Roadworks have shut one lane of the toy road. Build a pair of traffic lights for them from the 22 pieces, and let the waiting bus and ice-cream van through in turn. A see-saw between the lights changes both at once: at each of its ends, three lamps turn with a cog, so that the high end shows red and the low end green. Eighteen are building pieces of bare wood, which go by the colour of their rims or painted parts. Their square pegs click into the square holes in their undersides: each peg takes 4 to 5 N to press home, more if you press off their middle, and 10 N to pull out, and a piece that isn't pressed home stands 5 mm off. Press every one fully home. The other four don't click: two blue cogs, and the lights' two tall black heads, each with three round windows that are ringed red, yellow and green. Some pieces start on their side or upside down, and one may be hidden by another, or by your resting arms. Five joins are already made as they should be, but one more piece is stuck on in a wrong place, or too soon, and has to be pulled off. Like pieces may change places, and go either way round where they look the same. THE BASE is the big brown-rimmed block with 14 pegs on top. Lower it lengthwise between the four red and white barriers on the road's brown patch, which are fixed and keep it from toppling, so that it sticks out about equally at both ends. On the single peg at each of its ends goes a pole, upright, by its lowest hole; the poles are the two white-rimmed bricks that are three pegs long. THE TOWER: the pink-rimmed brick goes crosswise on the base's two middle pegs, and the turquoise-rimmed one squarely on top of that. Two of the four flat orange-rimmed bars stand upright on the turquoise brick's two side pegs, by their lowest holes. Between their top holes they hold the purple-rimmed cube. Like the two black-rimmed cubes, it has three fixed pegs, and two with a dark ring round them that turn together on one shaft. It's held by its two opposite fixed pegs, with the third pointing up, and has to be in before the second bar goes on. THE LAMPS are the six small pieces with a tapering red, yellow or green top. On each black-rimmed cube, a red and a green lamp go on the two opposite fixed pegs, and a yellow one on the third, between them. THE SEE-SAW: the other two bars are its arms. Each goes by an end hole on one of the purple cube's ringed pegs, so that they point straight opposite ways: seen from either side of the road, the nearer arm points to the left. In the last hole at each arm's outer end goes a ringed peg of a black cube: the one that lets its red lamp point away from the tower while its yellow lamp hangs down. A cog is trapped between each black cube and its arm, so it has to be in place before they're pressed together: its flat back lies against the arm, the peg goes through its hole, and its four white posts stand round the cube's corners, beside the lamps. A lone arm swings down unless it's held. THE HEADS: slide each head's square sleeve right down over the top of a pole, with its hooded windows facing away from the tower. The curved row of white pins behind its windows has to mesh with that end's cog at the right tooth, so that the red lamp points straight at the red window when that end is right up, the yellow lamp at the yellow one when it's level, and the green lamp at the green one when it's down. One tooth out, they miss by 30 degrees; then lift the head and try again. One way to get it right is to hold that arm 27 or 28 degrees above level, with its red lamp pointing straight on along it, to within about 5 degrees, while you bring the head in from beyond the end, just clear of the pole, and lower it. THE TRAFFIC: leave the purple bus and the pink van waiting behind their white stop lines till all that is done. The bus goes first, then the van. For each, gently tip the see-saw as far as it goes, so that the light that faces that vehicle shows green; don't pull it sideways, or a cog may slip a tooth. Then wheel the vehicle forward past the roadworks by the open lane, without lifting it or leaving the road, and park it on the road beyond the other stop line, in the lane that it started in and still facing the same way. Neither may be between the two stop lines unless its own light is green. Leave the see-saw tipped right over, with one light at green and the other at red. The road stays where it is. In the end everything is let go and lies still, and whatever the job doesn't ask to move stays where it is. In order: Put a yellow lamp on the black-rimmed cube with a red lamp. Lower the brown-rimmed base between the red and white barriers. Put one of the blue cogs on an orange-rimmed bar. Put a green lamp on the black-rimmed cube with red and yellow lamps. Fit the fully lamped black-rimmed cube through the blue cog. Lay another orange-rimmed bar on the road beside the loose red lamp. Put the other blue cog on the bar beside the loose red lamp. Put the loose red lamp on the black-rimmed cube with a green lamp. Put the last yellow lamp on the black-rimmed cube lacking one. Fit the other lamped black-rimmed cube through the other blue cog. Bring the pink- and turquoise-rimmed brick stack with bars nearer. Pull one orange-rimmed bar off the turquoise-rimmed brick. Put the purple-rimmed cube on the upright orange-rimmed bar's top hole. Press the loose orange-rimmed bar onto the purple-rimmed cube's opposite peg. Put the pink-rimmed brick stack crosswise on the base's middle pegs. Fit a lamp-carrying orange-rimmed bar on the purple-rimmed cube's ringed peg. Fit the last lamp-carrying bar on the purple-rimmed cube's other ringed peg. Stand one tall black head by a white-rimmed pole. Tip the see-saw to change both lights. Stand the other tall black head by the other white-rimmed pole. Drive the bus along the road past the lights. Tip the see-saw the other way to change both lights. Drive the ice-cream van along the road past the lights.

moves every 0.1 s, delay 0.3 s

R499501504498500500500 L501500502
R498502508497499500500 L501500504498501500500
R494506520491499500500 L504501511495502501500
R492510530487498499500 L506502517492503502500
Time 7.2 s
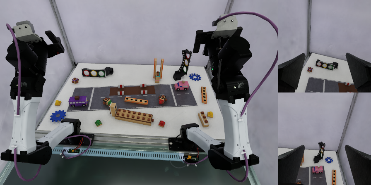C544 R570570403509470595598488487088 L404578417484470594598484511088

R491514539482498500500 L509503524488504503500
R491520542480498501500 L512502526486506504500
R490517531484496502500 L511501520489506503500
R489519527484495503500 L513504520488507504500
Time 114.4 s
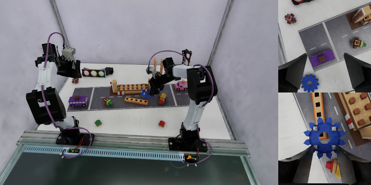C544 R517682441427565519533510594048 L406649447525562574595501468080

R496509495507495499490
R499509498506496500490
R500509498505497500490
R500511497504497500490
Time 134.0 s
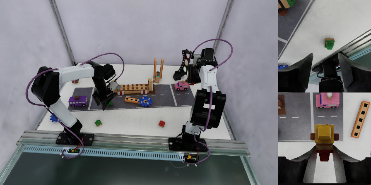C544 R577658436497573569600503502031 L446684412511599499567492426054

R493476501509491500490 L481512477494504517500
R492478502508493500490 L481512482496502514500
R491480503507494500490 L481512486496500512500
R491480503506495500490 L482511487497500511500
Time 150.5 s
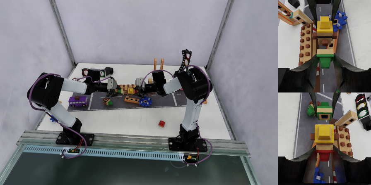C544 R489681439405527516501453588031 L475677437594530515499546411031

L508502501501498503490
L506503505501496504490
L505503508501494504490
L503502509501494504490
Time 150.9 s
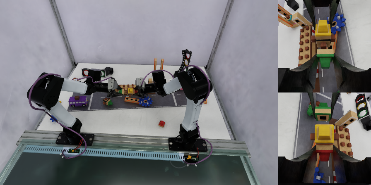C544 R489681439405527516501453588031 L477676436595530513497547412031

L501501509501495503490
L500499509502496502490
L499498509502496502490
L500498509502496501490
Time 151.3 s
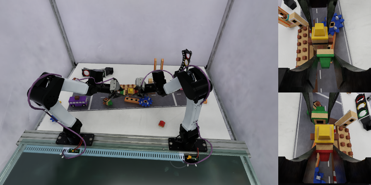C544 R489681439405527516501453588031 L479678435594532513497546411031

L500498508501497501490
L500498508501497501490
L500498507502497501490
L500498507502497501490
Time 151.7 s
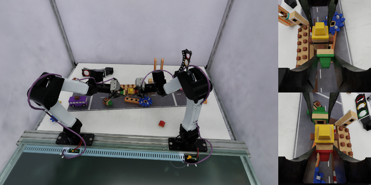C544 R489681439405527516501453588031 L479678436593533514497546411031

L500497507502497501490
L500498507502497501490
L500498507502497501490
L500498507502497501490
L500498507502498501490
L500498507502498501490
L500498506
L500497506
L500497506
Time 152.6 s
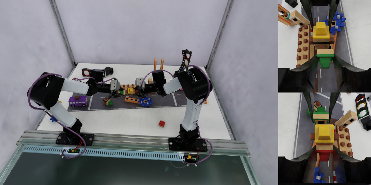C544 R489681439405527516501453588031 L479678436593533515498546411031

L500497506
L500497506
L500497506
L500497506
L501497505
L501497504
L501497503
L501497502
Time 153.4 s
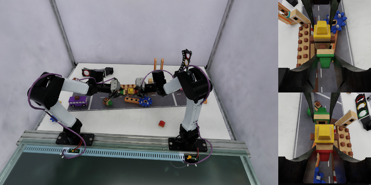C544 R489681439405527516501453588031 L478678437593533516499546411031

L501497502
L501497502
L500497502
L500497502
L501497502
L501498502
L501498502
L500498501
L500498501
L500498501
L500498501
L500498501
L500498501
L500498501
L500498501
L500498501
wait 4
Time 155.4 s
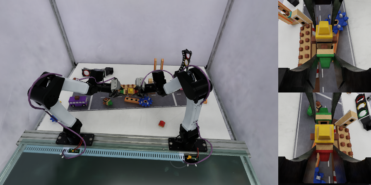C544 R489681439405527516501453588031 L479678437593533517499547412031

L501499500
hold
L502500500
L503501500
L504502500499501501490
L506502500
L505503500
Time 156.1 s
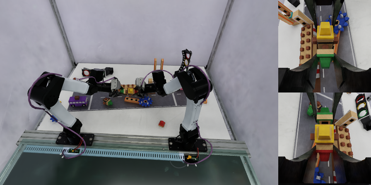C544 R489681439405527516501453588031 L479677438593533517499548412031

L503505498
L502506497
L502505497
L502505497
L503505497
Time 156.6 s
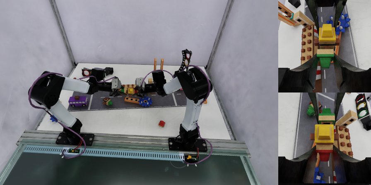C544 R489681439405527516501453588031 L480677438593533517499548412031

L503505497
L502505497
L502505497
L502505497
L503505497
L503505497
L502505497
L502504497
L502503497
L502503497
L502503497
L502504497
L502503497
L502503497
L502503497
L502503497
L502503497
L502503497
L502503498
R499498501 L502502498
R499497501 L501501498
R499497501
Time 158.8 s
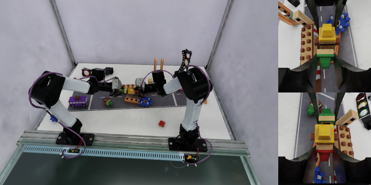C544 R489681439405528516501453588031 L480677438592534517499548412031

R499497501
R499493504503500501490 L500505495497502501490
R499489508505501502490 L499509492495502501490
R499487510506501502490 L499513489494502502490
R499484512508502503490 L498515487493502502490
R499482513509502503490 L497517485492502502490
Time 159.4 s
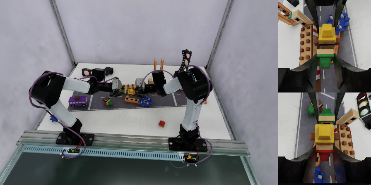C544 R489682439405528516501454589031 L480678438592534517499547412031

R499480515510502503490 L497520483491502503490
R499478516511503504490 L496522482490502503490
R499476518512503504490 L496524480489503503490
R499478517511503503490 L495522481489502503490
R499478517511504503490 L494522481489502503490
R499483514509503503490 L495518485491501502490
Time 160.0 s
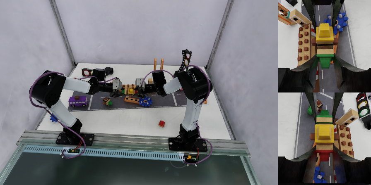C544 R489681439405528516501453589031 L480679438592535516498546411031

R499487510507502502490 L496515488493501502490
R500490508506502502490 L497512490495501501490
R500490508506502502490 L497512490495501501490
R500493507505502501490 L497510492495501501490
R500495505503501501490 L497509494496500501490
R500498503 L498506496498500500490
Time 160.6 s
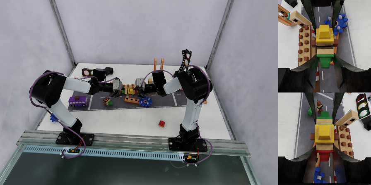C544 R489681439405527515501453588031 L481678438593535516497547412031

R500500501501501500490 L499504498
R501502500500500500490 L500502499500500499490
R500502500 L499502500
hold
L499501500
L499501499
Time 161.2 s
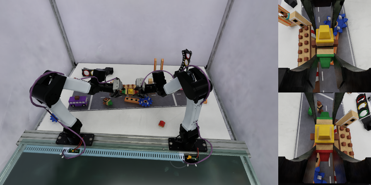C544 R489681439405527515501453588031 L481679437593535515497547412031

L498501499
L498501499
L499501499
L499501499
L498501499
L498501499
L498501499
L498501499
L498501499
L498501499
L498502499
L498502499
L498502499
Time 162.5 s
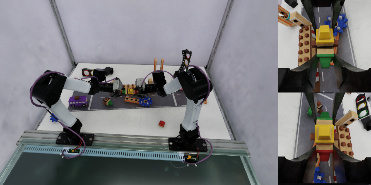C544 R489681439405527516501453588031 L481678438593534515497547412031

L498502499
L498502499
L498502499
L499502499
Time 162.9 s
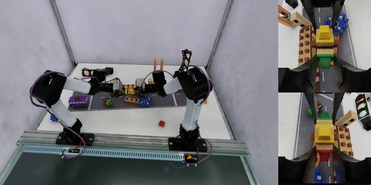C544 R489681439405527516501452588031 L481678438593534516497548412031

hold
hold
hold
R495493495502497502490 L504498496500502499490
R490487491504493504490 L508495494501504498490
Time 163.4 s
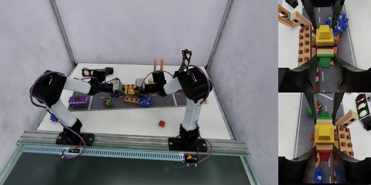C544 R489681439405527516501453588031 L481679438593534516498548412031

R486482487505490505490 L511493492502505497490
R483478484506488506490 L514492490502506497490
R481476482507487507490 L515492490502507497490
R482476483507487507490 L515492490503507497490
R480473482507486508490 L516491490503507496490
R478471480508485508490 L517490489503508496490
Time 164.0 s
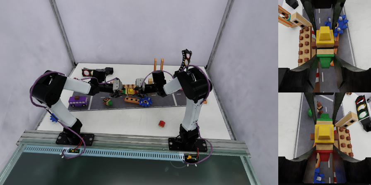C544 R489681439405526515501452588031 L482678437593533516498547412031

R477469479509484509490 L519489488504508496490
R475467478509483510490 L520488487504509496490
R474465476510482510490 L521487487504510495490
R472463475510481511490 L522486486504510495490
R472463475511481511490 L522486485504511495490
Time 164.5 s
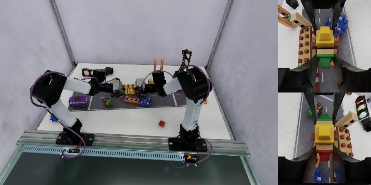C544 R489681439405526515500452588031 L482678437593533516498547412031

R473463475511481511490 L521486485504511495490
R473463476511481511490 L521486485505511495490
R473463475511480511490 L521486485505511495490
R473463475511480511490 L521486486505511495490
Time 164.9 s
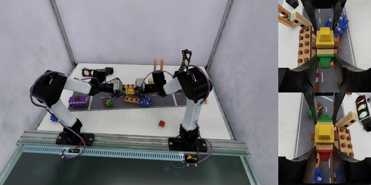C544 R489681438405526515501453588031 L482678437593533516499547412031

R473463476511481511490 L521486485505511495490
R473463475511481511490 L521486485505511495490
R473463475511481511490 L521486485505511495490
R473463475511480511490 L521486485505511495490
R473463476511480511490 L521486485505511495490
R473463476511481511490 L521486485505511495490
R478471480509484509490 L517488488504509496490
R484478485506488506490 L513491491503506497490
R488484488505491505490 L509494493502505498490
R492489491503493503490 L507495495502503499490
R494492493502495502490 L505497496501502499490
R494493493502495502490 L505497496
R496495495501496501490 L503498497501502500490
R498498496500498501490 L502499498501501500490
R499500498500499500490 L501500498500500501490
R501502499499500499490 L500500499
R503504500 L498501500500499501490
R504506501498502498490 L497502501500498502490
R505507502497502498490 L497502501
R505507502497502498490 L497502501
R504507502498502498490 L497502501
R504507502498502498490 L497502501
R505507502498502498490 L497502501
R505506502498502498490 L497502501
R505506502498502498490 L497502501
R505506502498502498490 L497502501
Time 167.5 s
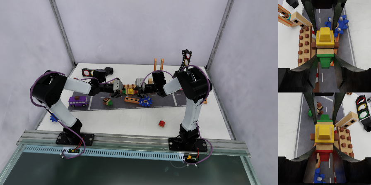C544 R489681438405526515501453588031 L482679437593533517499547412031

R505506502498502498490 L497502501
R505506502498502498490 L498502501
R505507502498502498490 L498502501
R505507502498502498490 L499502500
R505506502498502498490 L499502500
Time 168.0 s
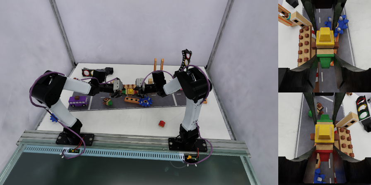C544 R488681438404526514500453588031 L482678437593533517499547412031

R505506502498503498490
R505505503498503498490
R505505503498503498490
R505505503498503498490
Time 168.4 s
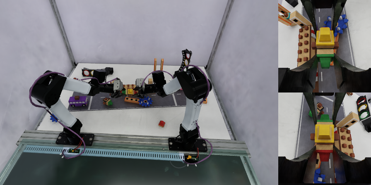C544 R488681438404526514500453588031 L482679437592534517499547412031

R505506503498503498490
R505506503498503498490
R505505503498503498490
R505505503498503498490
R505505503498503498490
R505505503498503498490
R505505503498503498490
R505505502498503498490
R504505502498502498490
R502503500499501499490
R500500499500499500490
R500500499500499500518
R500500500499499500518
R500500499499499500517
L502496501
L504492502501502497490
L504491503502502497490
L504491502502502497490
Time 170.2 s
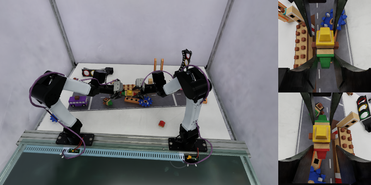C544 R488681438404526514500453589048 L480681437591537518499545411031

R503500500500499501500 L504491502502502497490
R506499500500498502500 L504491502502502497490
R516499501500498502500 L504491503502502497490
R525500501501498503500 L504491502502502497490
R532500498500498501539 L504491502502502497490
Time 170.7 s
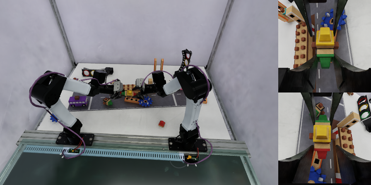C544 R489681438404526513500454589048 L480681437591537518499545411031

R535498494500498499539 L504491502501502497490
R532491486499498496528 L498489498503503497490
R530485478497498494500 L492487494504503497490
R528484471495497493500 L481483485506505498490
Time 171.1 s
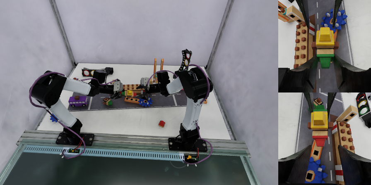C544 R496682440404525514502456590072 L480681437591537518499546411031

R527486468493498492500 L474481475508506499490
R523488472492498492500 L474483472507507499490
R520487471492498493500 L474489467507508501490
R518486470492497493500 L473495463505508502490
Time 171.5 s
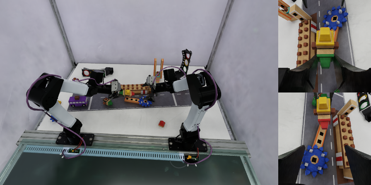C544 R504678436405529514501458591087 L477680437591536520500548412031

R519485468492497493500 L472499459505508503490
R517483468491497492500 L473502455506508503490
R516483469490497492500 L476506453506509504490
R513486470490497492500 L480510454504509504490
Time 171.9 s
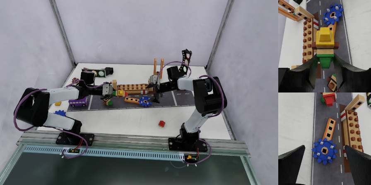C544 R512675428408537511497466594087 L466674429591535523498558419031

R511488474488497490500 L482515453505509505490
R508489477487497488500 L484519451506510505490
R506491483489497489500 L489518458504509504490
R498499493487496486500 L493519462506511505490
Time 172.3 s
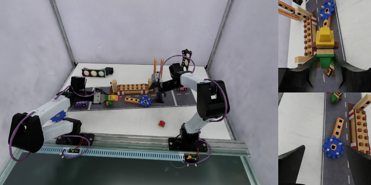C544 R515670420410543504493475597087 L457673419590536525493568427031

R489506500484494483500 L496520466507512508490
R479513511485493482500 L500518476510514510490
R476517517486495482500 L503514486512514512490
R483516512490498485500 L504510495509511510490
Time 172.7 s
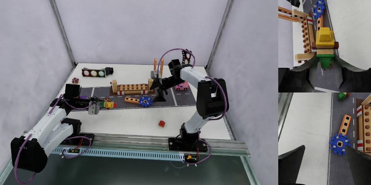C544 R516666417414551497489487599087 L452676409589539525485576437031

R486515508493500488500 L511506508511511511490
R486514504496500491500 L517501520513510512490
R487510502498500494500 L528497529515510512490
R489507502499500496500 L533489538518507509490
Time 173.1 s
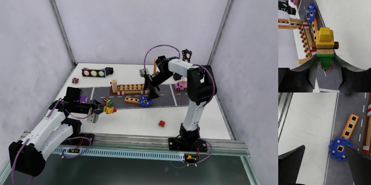C544 R508672423423561484481502598087 L452680405587545520470580448031

R492503503 L533478542520504505490
R495500504 L538470544522501500490
R496499503 L543466543522501497490
R497500502 L547468539520502496490
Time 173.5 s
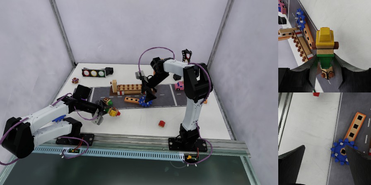C544 R505675422426565481482508598087 L458687408581558511452576457031

R498500502 L549470537517500495490
R498499502 L551470534516499493490
R498500501 L547471528514499492490
R498500501 L544470524513498490490
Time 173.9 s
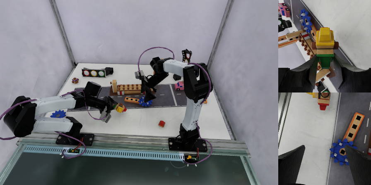C544 R504675423426565482482508598087 L467686414579560514446578469031

R498500501 L540470522512498490490
R498500501 L538472518510498490490
R498500501 L530473515508498491490
R498499501 L528473514507498491490
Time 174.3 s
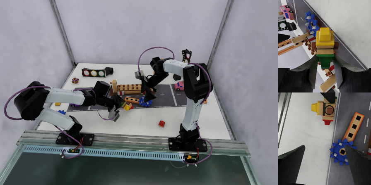C544 R504675423426565482482508598087 L479687420578560518444580478031

R498499502 L526474512506498491490
R499499502 L527476510505499491490
R499498502 L526477509505499491490
R499498502 L524477509504499491490
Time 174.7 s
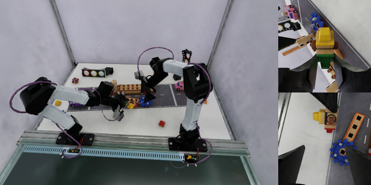C544 R504676423427566482482507598087 L484686422578558522445581482031

R499498502 L525476509505499491490
R499498502 L525476508504500491490
R499498502 L524477507504500492490
R499498502 L520477507503500492490
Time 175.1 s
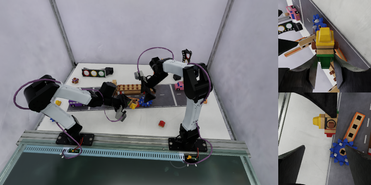C544 R504676423427566482482507598087 L487687422579557523445582483031

R499498502 L518477507503499492490
L516477507503499492490
L516478506503499492490
L516479506502500493490
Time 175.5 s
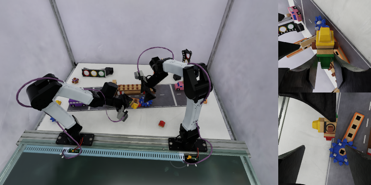C544 R504675423427566482482507598087 L489687423579556523446583484031

L516479505502500493490
L515480505502500493490
L515480505502500493490
L515480505502500493490
